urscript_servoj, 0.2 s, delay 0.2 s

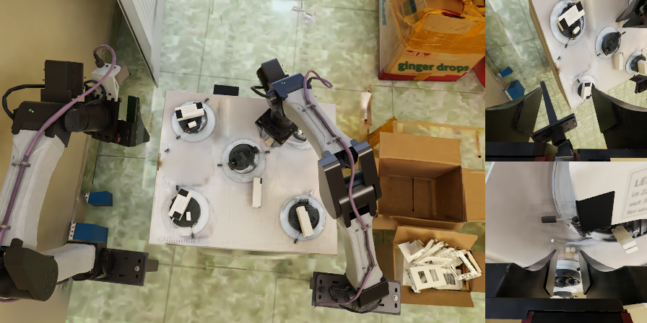R joints 29 135 109 -63 1 68, 369 -67 14, 1 -1 -100, -62 -79 0, 37. L joints 2 81 72 -57 25 6, 293 250 187, 38 -42 -82, -24 -91 35, 85. Camera 31 -28 1037, 25 3 -97, 11 -99 0
servoj([0.5124, 2.3617, 1.8961, -1.1025, 0.0141, 1.1820]) # right
rq_move(147) # right
servoj([0.0306, 1.4149, 1.2569, -0.9916, 0.4441, 0.1039]) # left
rq_move(6) # left

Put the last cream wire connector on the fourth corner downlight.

servoj([0.5145, 2.3617, 1.9087, -1.1214, 0.0182, 1.1853]) # right
rq_move(149) # right
